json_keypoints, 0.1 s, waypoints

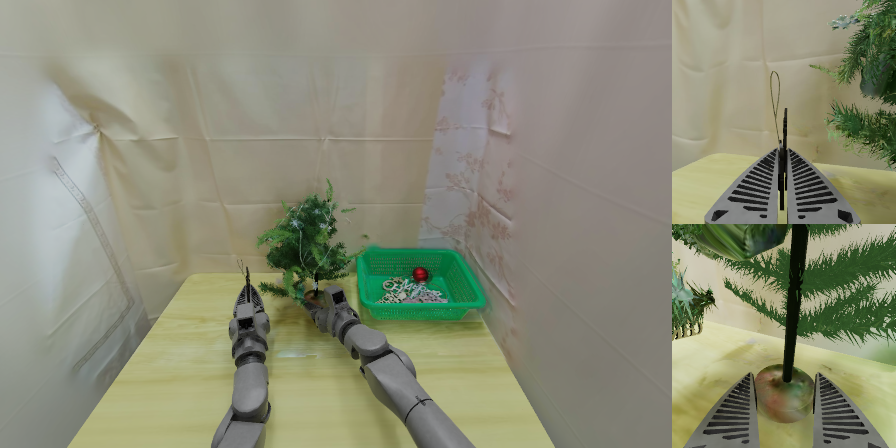R 687 97 18, 83 44 -34, 47 -88 1, 78. L 657 296 80, 96 29 1, 29 -96 -4, 8. Base. Camera 45 27 663, 87 0 -50, 0 -100 -1
{"right": {"points": [586.9, 44.7, 59.1, 663.9, 140.5, 17.9, 709.6, 53.9, 18.5]}, "left": {"points": [542.2, 261.3, 78.8, 661.2, 282.4, 79.3, 653.3, 308.8, 80.3]}, "base": [0.0, 0.0, 0.000]}

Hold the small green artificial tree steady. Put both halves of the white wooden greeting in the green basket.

{"right": {"points": [586.7, 44.5, 58.8, 667.4, 133.1, 17.3, 705.6, 60.6, 17.6]}, "left": {"points": [542.2, 260.3, 77.5, 660.0, 285.0, 78.3, 654.3, 304.2, 79.0]}, "base": [-1.1, 0.0, 0.001]}
